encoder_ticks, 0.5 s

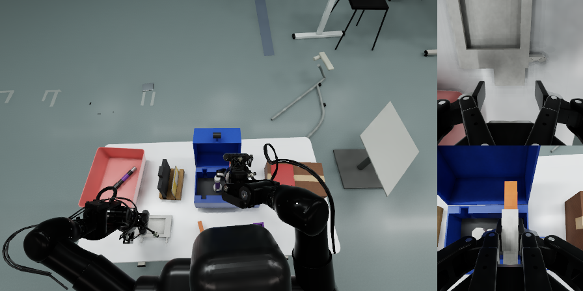R joints 138 0 -45 93 18 -1 -32, 435 -56 233, 56 0 -83, -3 -100 -3, 19. L joints -95 58 49 -104 147 -26 -32, 249 374 51, 1 10 -100, -100 5 0, 65. Camera 32 2 1157, 49 -1 -87, -3 -100 -1
3614,2047,1533,3102,2248,2041,1679,19,968,2708,2600,865,3719,1752,1688,65

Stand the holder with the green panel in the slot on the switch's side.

3609,2063,1517,3101,2256,2033,1698,0,968,2708,2600,865,3719,1752,1688,66
